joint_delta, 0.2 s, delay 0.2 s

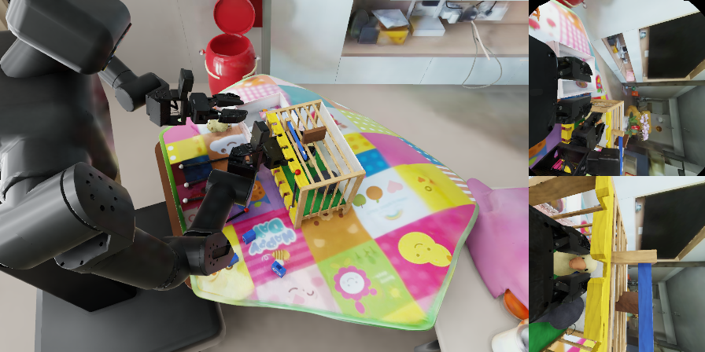R joints -24 -2 62 -70 -24 -8 -50, 546 85 140, 99 10 -13, 10 -99 0, 39. L joints 24 67 -33 -132 38 -15 51, 379 236 206, 96 -3 -26, -3 -100 0, 35. Camera 189 -481 915, 19 53 -83, 94 -34 0

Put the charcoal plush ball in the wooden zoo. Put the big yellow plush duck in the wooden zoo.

R500500500500500500500513 L500500500500500500500501
